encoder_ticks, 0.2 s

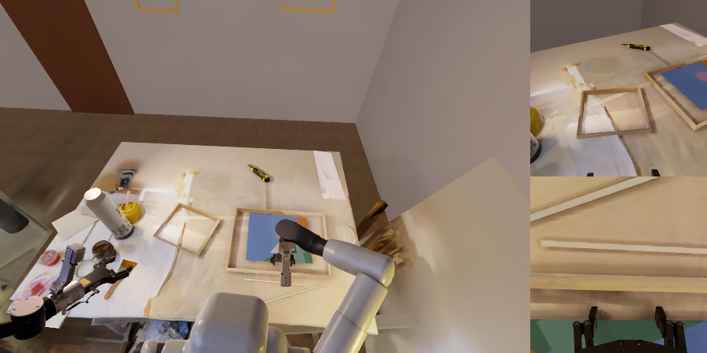R joints 116 33 -128 -98 3 -33 60, 393 -140 19, -1 0 -100, -1 100 0, 69. L joints 79 42 -111 -122 -66 51 -58, 256 435 265, 77 -30 -57, -37 -93 -1, 71. Camera -44 -60 1093, 66 2 -75, 5 -100 2
3364,2422,591,928,2086,1674,2729,69,2952,2523,791,655,1302,2632,1388,71

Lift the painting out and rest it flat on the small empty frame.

3353,2412,593,969,2074,1644,2722,70,2952,2523,791,655,1302,2632,1388,71
